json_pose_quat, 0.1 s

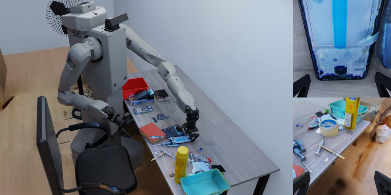R 444 -250 150, 94 0 -35, 1 -100 3, 89. L 701 60 21, 1 0 -100, -77 63 0, 89. Camera 1248 -1262 1309, -47 68 -56, 82 57 0
{"right": {"position": [0.444, -0.250, 0.150], "rotation": [0.011, 0.820, 0.013, 0.572], "gripper": 0.089}, "left": {"position": [0.701, 0.060, 0.021], "rotation": [0.003, -0.429, 0.903, -0.001], "gripper": 0.089}}

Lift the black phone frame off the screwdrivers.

{"right": {"position": [0.444, -0.250, 0.151]}, "left": {"position": [0.700, 0.058, 0.013], "rotation": [0.001, -0.427, 0.904, -0.001]}}
